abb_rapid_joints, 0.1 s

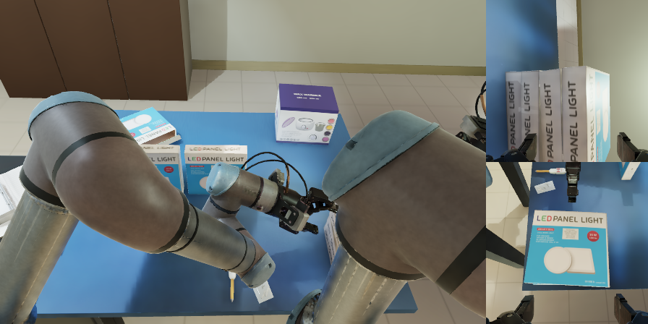R joints 37 -93 98 -81 -79 37, 388 -520 285, 0 30 -95, 100 -2 -1, 87. L joints 35 -52 109 -206 -123 111, 397 -289 147, -5 -89 -45, -4 -44 90, 88. Camera -116 -31 837, 72 -5 -69, -3 -100 4
T_ROB_R: MoveAbsJ [36.9,-92.6,97.9,-80.9,-79.0,37.2], vmax, fine, tool0;
T_ROB_R: g_MoveTo 87.2;
T_ROB_L: MoveAbsJ [34.7,-51.9,109.3,-205.6,-123.0,110.6], vmax, fine, tool0;
T_ROB_L: g_MoveTo 87.6;

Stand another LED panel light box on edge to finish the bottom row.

T_ROB_L: MoveAbsJ [34.7,-51.4,109.4,-206.7,-123.6,109.4], vmax, fine, tool0;
T_ROB_L: g_MoveTo 87.3;
